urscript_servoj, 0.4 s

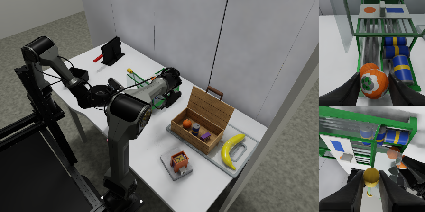R joints 15 98 -73 42 50 77, 359 -76 191, 23 60 -76, -96 3 -27, 21. L joints -66 108 -46 -90 -52 44, 290 39 95, 85 -5 -52, -5 -100 2, 41. Camera -122 -603 836, 48 49 -73, 72 -70 0
servoj([0.2649, 1.7135, -1.2777, 0.7345, 0.8731, 1.3510]) # right
rq_move(202) # right
servoj([-1.1536, 1.8823, -0.8092, -1.5758, -0.9133, 0.7617]) # left
rq_move(150) # left

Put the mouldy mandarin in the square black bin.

rq_move(208) # right
servoj([-1.1913, 1.8433, -0.7867, -1.6293, -0.9533, 0.7975]) # left
rq_move(163) # left
